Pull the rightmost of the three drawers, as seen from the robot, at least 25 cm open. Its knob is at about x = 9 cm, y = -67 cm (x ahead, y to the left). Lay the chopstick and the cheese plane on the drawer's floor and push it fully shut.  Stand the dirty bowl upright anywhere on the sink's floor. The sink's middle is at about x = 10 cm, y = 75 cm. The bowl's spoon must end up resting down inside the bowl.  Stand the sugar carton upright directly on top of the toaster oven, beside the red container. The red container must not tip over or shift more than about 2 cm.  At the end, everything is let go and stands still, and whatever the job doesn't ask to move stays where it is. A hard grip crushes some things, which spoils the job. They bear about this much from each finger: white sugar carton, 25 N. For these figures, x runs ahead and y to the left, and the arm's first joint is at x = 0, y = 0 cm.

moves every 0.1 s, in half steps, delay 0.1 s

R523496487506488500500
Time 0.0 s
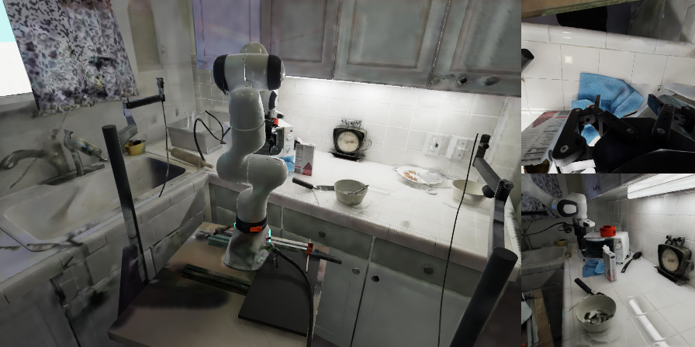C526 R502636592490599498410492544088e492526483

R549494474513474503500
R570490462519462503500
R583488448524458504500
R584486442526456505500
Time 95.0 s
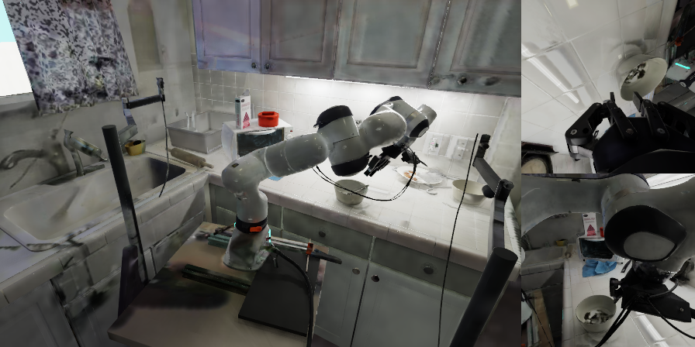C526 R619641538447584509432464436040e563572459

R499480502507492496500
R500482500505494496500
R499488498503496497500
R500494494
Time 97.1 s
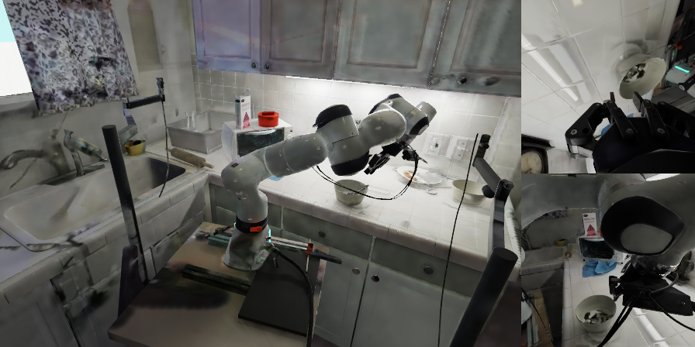C526 R619639538448585509434467432040e562572459

hold
R489504511501486502500
R478512518501472502500
R465524524501458502500
R457536524498452501500
R456552512498462499500
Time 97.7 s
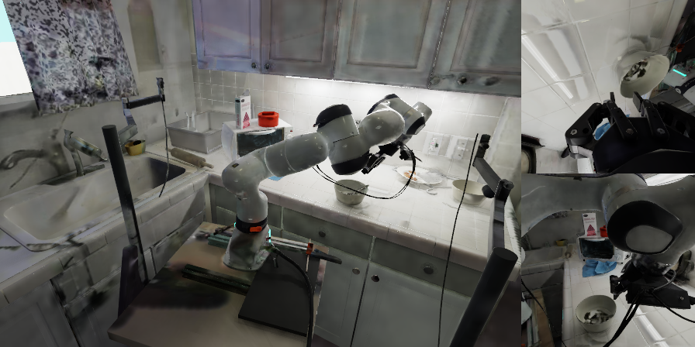C526 R613642543447585502446468422040e563572461

R456564500496472499500
R460572490498484501500
R463578487502490499500
R470566490504494499500
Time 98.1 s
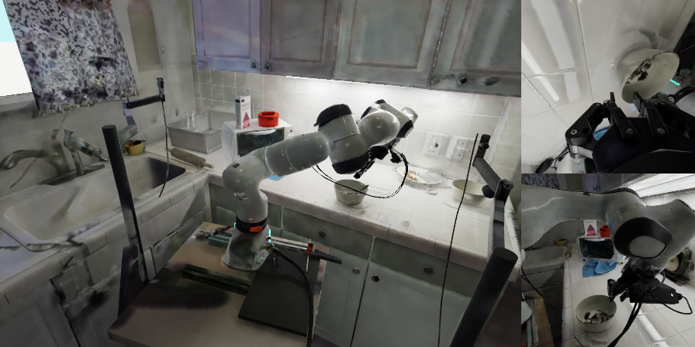C526 R607650543446584495452465419040e563572461

R478552494505496496500
R487532497505496496500
R495518504503498497500
R500510506
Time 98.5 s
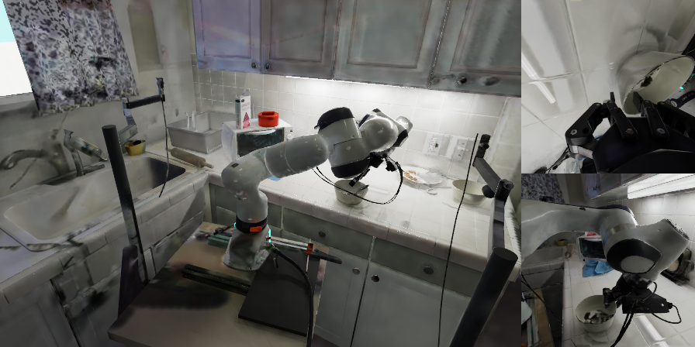C526 R604656541445584496453465419040e563574458

R504506507
R505506509503498495460
R504506507503498495460
R506504507503498495463
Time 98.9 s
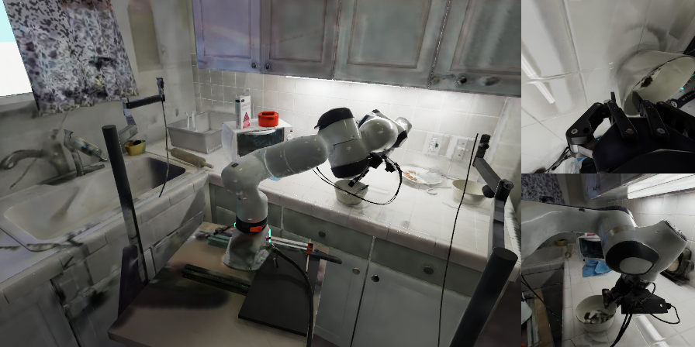C526 R603657541446584496453466419024e563574458

R506504507503498497472
R504500507503498497481
R502498508504500499490
R500498506502500501494
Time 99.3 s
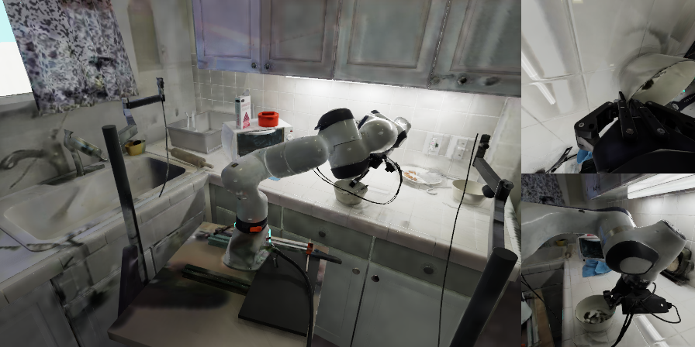C526 R604657541447585496454467418007e563574457

R499498504502500501494
R499488502501500502494
R499476502
R498428501
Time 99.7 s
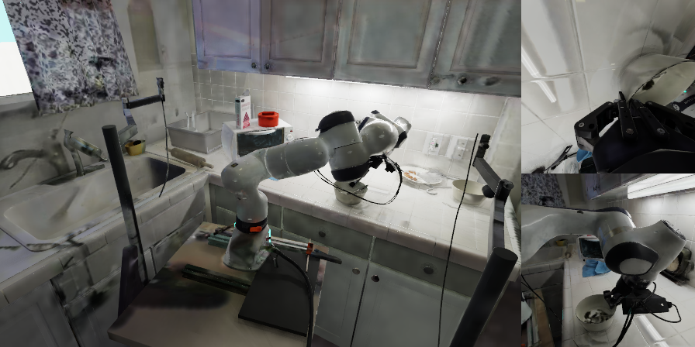C526 R604657542447585497454468417007e563575456

R499380498
R500386494
R500412492494502502494
R497448488492502502494
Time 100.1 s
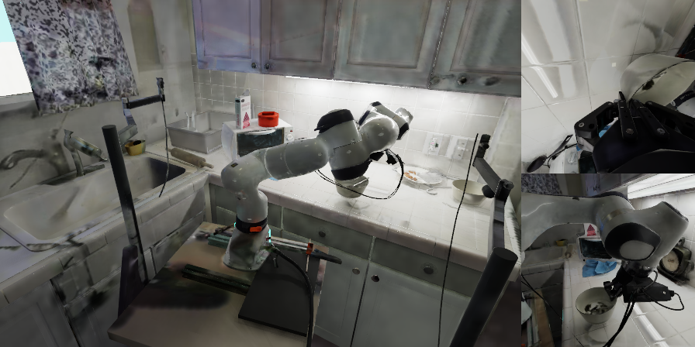C526 R605645543449586498454471416007e562574456

R493470489493502504494
R491478490493502506494
R491478490493504506494
R495480491495502504494
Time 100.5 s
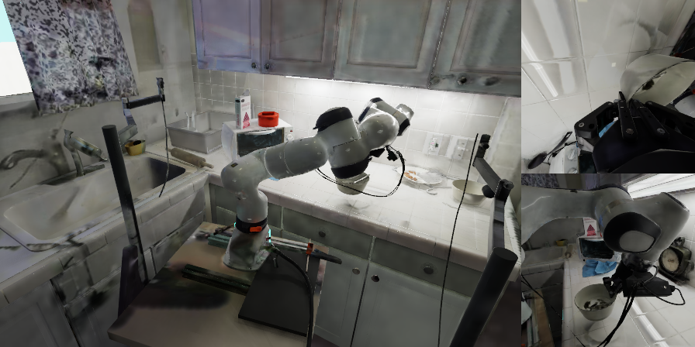C526 R604643543447585498454469417007e562572457

R502484493
R505490495
R503496497
hold
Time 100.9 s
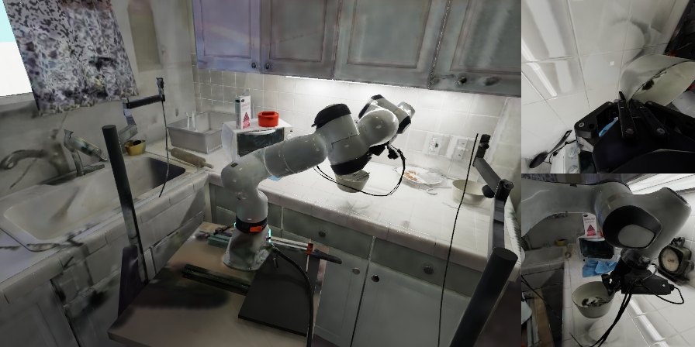C526 R604641542447585497453467418007e561570457

R501504502
R501506502
R501504502
hold
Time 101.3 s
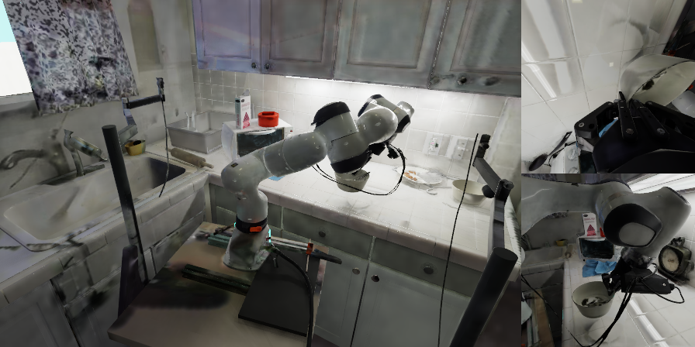C526 R604642542447585496453467418007e561569458

hold
hold
hold
hold
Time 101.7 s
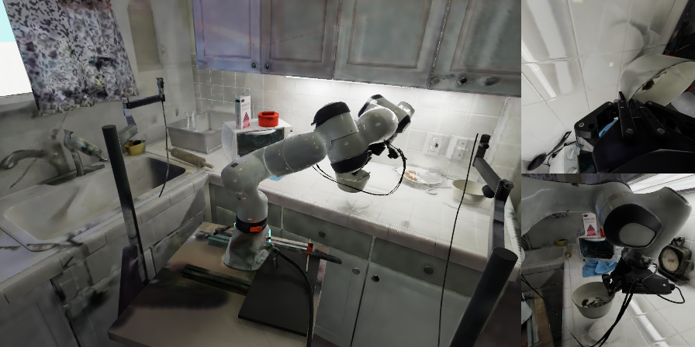C526 R604642542447585496454467418007e561569458

hold
R474502518500498500494
R449504535500494500494
R426504549500492500494
R412504555500492500494
R406506557499494498494
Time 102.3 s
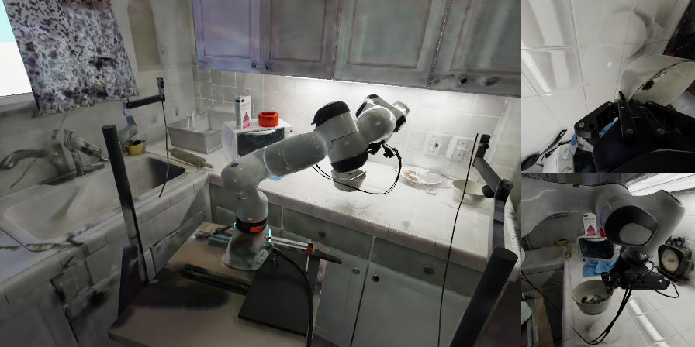C526 R595642547446584493460467415007e561569459

R405506553501496496494
R403506547501498496494
R402504544501498496494
R402502537
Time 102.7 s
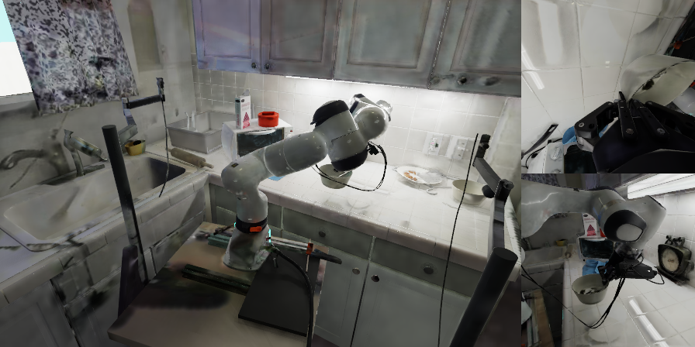C526 R584643554446584490464467413007e561568460

R401502533501502496494
R399500532501502496494
R400500528
R399498526501502496494
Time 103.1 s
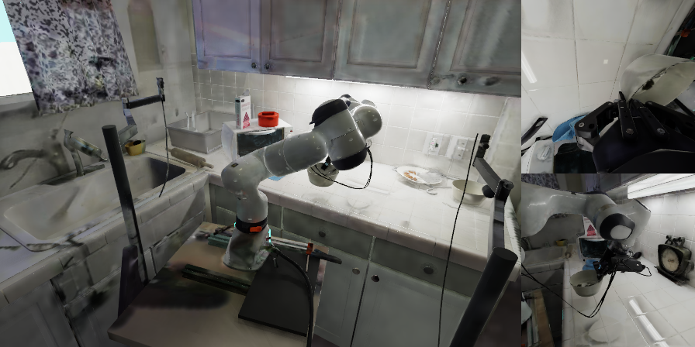C526 R568644560446584488467466412007e560567459

R399498526
R399498524501504496494
R399496524500504494494
R398496522500504494494
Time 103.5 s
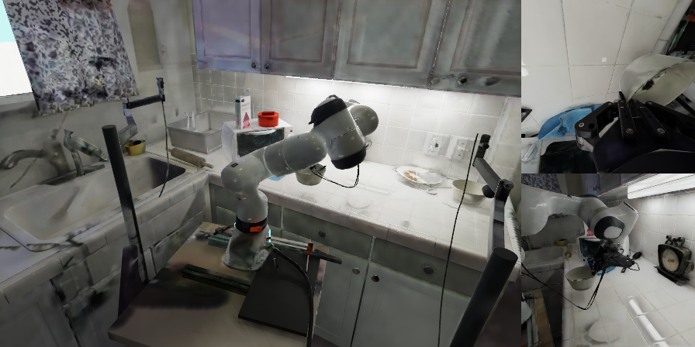C526 R556644563446583487469466411007e560567459

R400496521502506493494
R400494519503506495494
R397494518503506495494
R399494517503506495494
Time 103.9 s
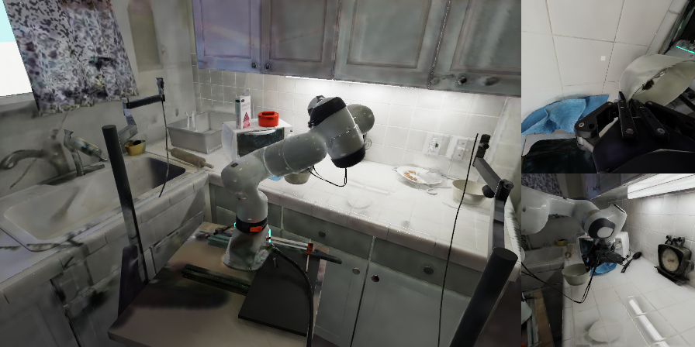C526 R541644566446583486470466411007e559566460

R399494517502506493494
R397494518502508493494
R399492517502508493494
R397492518503508495494
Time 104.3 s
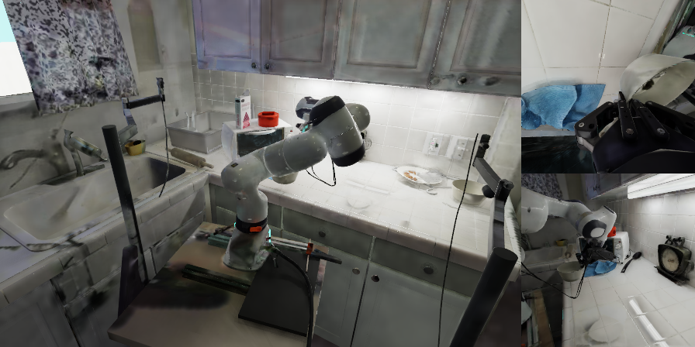C526 R527645567447583486470466411007e559565460

R398492520503506495494
R398492522503506495494
R396492522502506493494
R394490521502508493494
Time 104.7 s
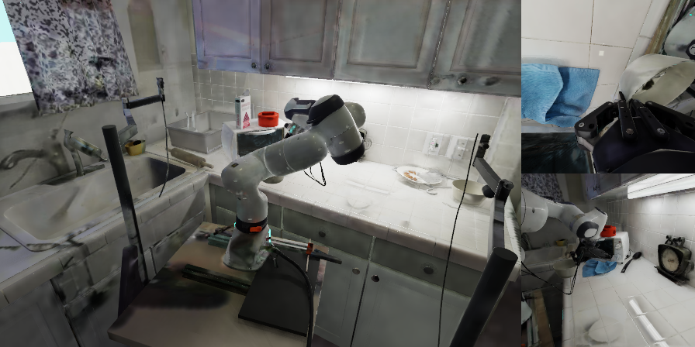C526 R513645569446583485471465411007e559564462

R396490520502508493494
R395490519502508493494
R395490519503508495494
R398490520505508495494
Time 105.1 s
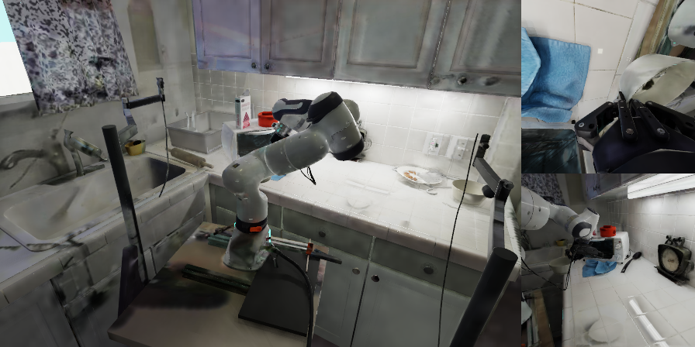C526 R498645570447583485470465411007e559562466

R396488520505508495494
R393488519505508495494
R395486519505508495494
R393486519505506496494
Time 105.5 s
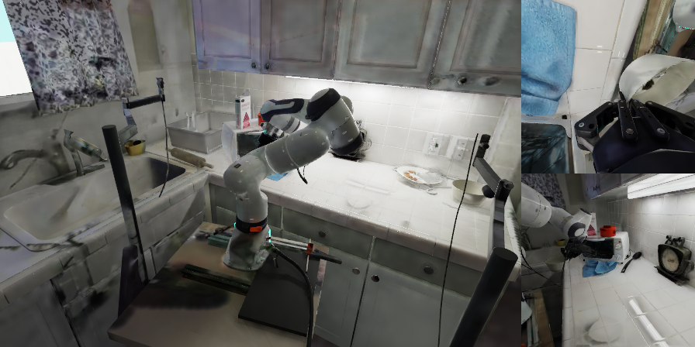C526 R482645571447584485469465411007e558560472

R393486519505506496494
R394484521505508496494
R392484522505508496494
R392482522505508496494
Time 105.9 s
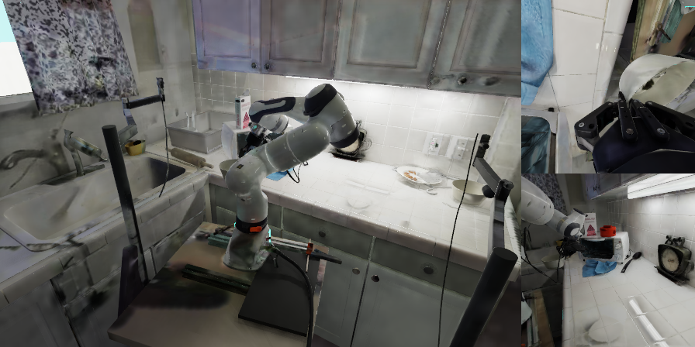C526 R469645572447584485469465412007e557558479

R392482522505508496494
R392482522505508496494
R392480522505508496494
R392480522505506496494
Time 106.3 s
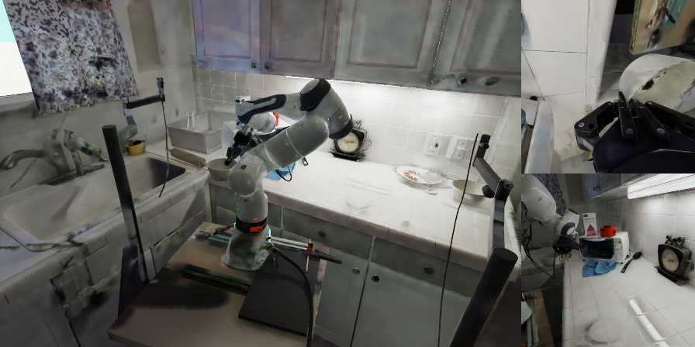C526 R455644573448584485468465412007e554554489

R390478524506506498494
R391476528506506498494
R393474532506508498494
R392474536506508498494
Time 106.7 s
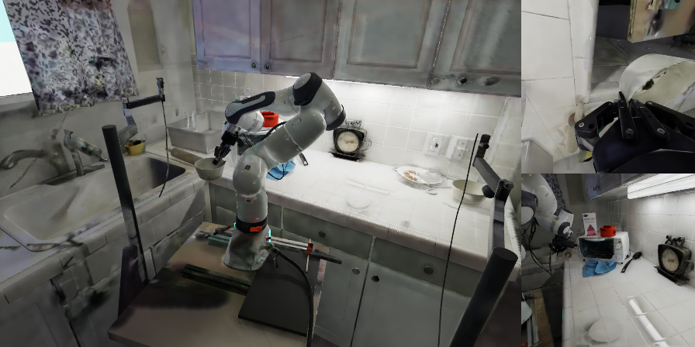C526 R440643574448584485469465412007e548550498

R392476538506506498494
R393478540504506499494
R392476544504506501494
R391476549504506501494
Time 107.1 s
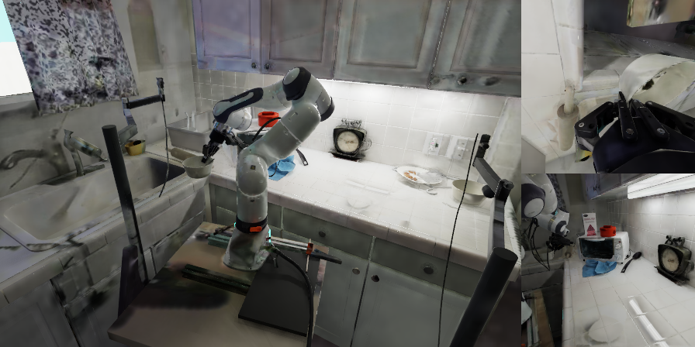C526 R426642576449585485469465412007e540547509

R393474550506506500494
R395476556506504500494
R397476562504504501494
R400478565
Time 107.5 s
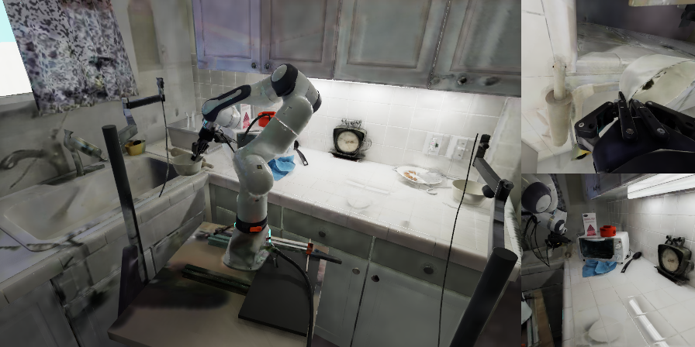C526 R413641582449585485470466411007e530545519

R401480571504504501494
R404482574504502499494
R409484575
R411490574502502499494
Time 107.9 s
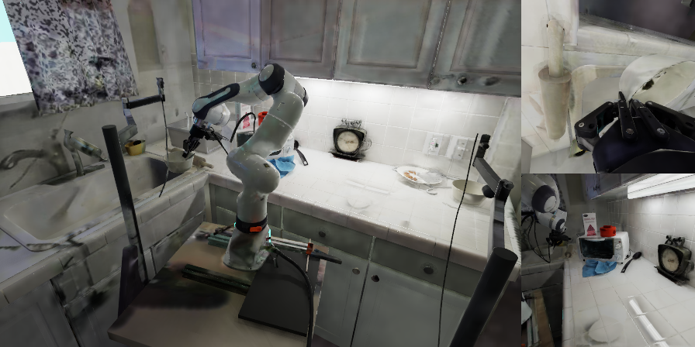C526 R399640592449585485472468410007e518546530

R414496571500500500494
R417502568498498501494
R413512561496496501494
R412524555496494501494
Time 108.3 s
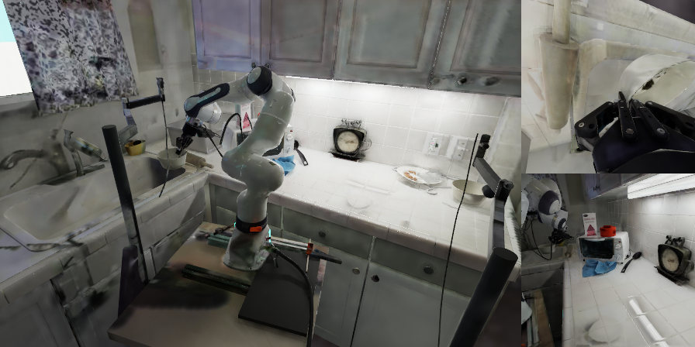C526 R388641602450585486473469409007e508551538

R412534549496494501494
R410546535496494501494
R409556525496494501494
R411562516496494499494
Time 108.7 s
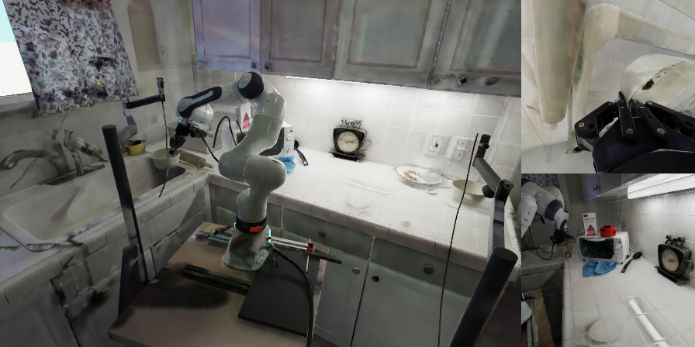C526 R377646608450585484477469408007e498558547

R411566502496496499494
R411570491496498499494
R413570485496498499494
R415572478
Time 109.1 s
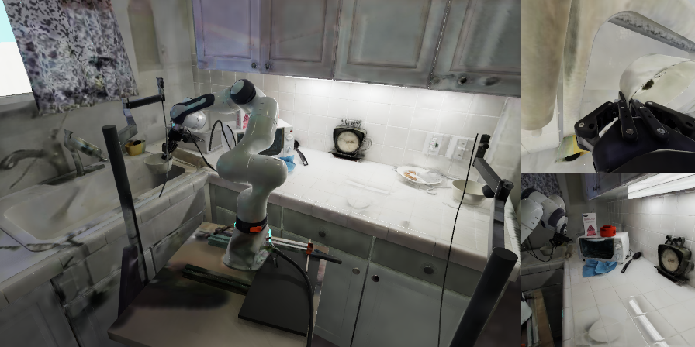C526 R365655607451585481482469407007e490566552

R416574475496500499494
R417574471
R417576469
R418578465498502501494
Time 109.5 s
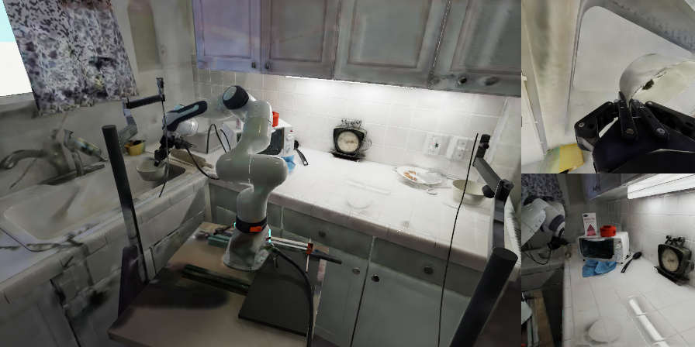C526 R355664603452585479484468407007e481572555

R419580462
R422582459
R424584457498504499494
R426584456
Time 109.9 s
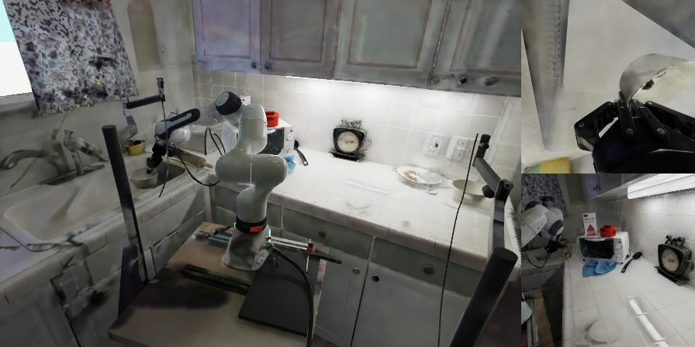C526 R345673598452585478486468406007e473579556

R427586454498504499494
R429588453
R431588453498504501494
R433592452
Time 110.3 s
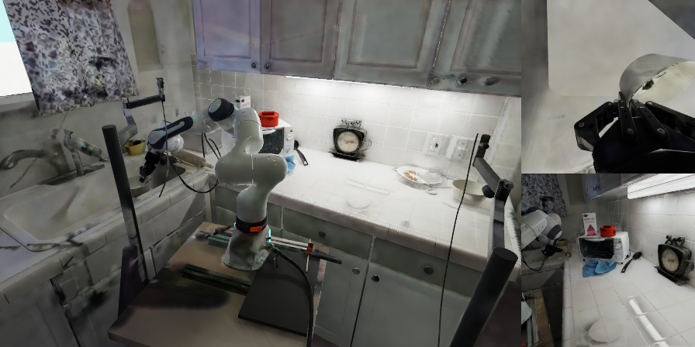C526 R336683593452585478487468406007e465586556

R437596451498504501494
R442594454
R454576463496504499494
R464570468496504499494
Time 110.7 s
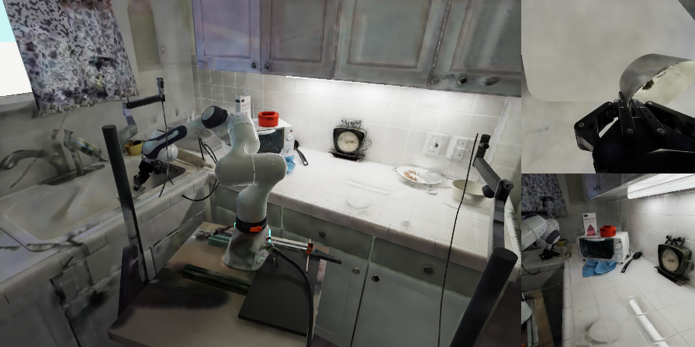C526 R329693588452585477489468406007e459593555

R474564474498506499494
R481564476
R483560476
R484556473
